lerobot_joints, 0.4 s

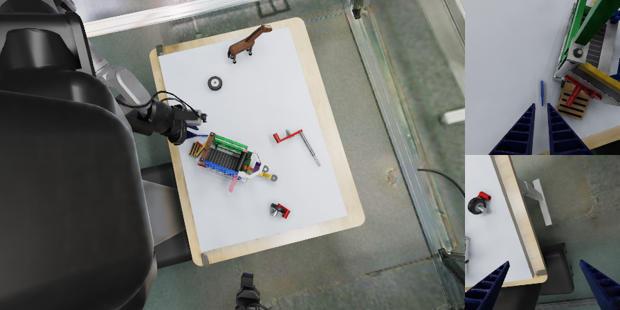R joints -25 -92 68 -132 -39 37 -2, 200 -290 154, 24 16 -96, -27 -94 -22, 103. L joints 17 53 -55 -117 -31 40 19, 151 209 50, 54 -17 -83, -28 -96 1, 19. Camera 211 -50 995, 4 16 -99, 97 -24 0
{"right_j1.pos": -25.2, "right_j2.pos": -92.1, "right_j3.pos": 68.5, "right_j4.pos": -132.2, "right_j5.pos": -38.8, "right_j6.pos": 37.2, "right_j7.pos": -2.3, "right_grip.pos": 100, "left_j1.pos": 17.0, "left_j2.pos": 53.5, "left_j3.pos": -55.0, "left_j4.pos": -116.6, "left_j5.pos": -31.4, "left_j6.pos": 40.1, "left_j7.pos": 18.6, "left_grip.pos": 19}

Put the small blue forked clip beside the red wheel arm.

{"right_j1.pos": -25.2, "right_j2.pos": -92.4, "right_j3.pos": 68.5, "right_j4.pos": -132.0, "right_j5.pos": -39.0, "right_j6.pos": 36.8, "right_j7.pos": -2.5, "right_grip.pos": 100, "left_j1.pos": 16.9, "left_j2.pos": 52.5, "left_j3.pos": -55.2, "left_j4.pos": -115.5, "left_j5.pos": -32.4, "left_j6.pos": 40.4, "left_j7.pos": 18.8, "left_grip.pos": 19}
